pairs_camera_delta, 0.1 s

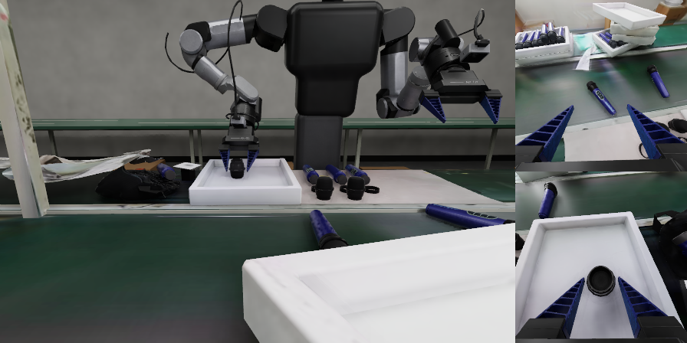R -65 -10 860, -5 84 -54, -100 -1 8, 65. L 476 -119 610, -12 78 -61, -99 -4 14, 103. Camera 262, 0 -97 -26

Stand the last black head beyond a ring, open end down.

R: position x=+0 y=+5 z=-2 rotation rx=+0.0 ry=+0.0 rz=-0.1 grip=-1 | L: grip=+1
